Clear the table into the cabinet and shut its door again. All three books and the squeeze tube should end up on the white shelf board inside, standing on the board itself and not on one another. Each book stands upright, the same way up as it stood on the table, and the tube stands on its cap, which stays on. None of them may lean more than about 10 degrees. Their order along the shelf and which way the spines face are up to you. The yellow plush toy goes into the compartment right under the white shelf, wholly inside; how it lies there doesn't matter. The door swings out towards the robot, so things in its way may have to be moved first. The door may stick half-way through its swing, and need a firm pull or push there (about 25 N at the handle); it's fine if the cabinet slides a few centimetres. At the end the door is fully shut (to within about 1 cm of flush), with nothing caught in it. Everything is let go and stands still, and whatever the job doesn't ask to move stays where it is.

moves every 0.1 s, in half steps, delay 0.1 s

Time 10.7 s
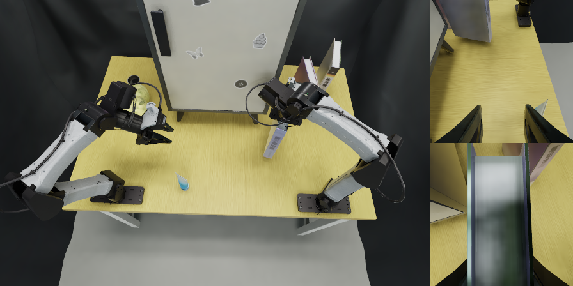C564 R562687376517585549595499469036 L466677350585553499498501400039

L482318583503474430500
L474318581509480434500
R500498494500492500490 L470316580513484441500
R500496490500486500490 L466316580516486447500
R503492474500468500490 L462322580516492453500
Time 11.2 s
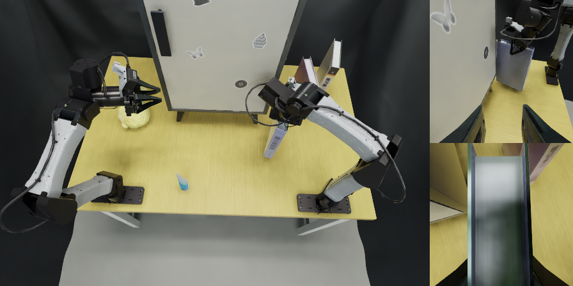C564 R562687376517585549595498469036 L460648370596517523524497403035

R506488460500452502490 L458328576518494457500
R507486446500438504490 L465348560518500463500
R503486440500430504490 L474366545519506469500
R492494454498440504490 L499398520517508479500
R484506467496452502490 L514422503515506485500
